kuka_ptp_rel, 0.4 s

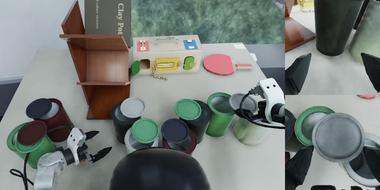R joints -78 -81 54 31 66 50 36, 385 -300 169, 67 23 -70, 32 -95 -1, 79. L joints -16 38 9 8 -26 16 -60, 320 170 74, 61 -75 -26, -75 -65 11, 81. Camera 7 7 674, 65 4 -76, 3 -100 -3

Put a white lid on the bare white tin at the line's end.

R: PTP_REL {A1 0.95, A2 -0.97, A3 -0.64, A4 -0.62, A5 1.24, A6 0.04, A7 -0.85}
R: GRIP(75.3)
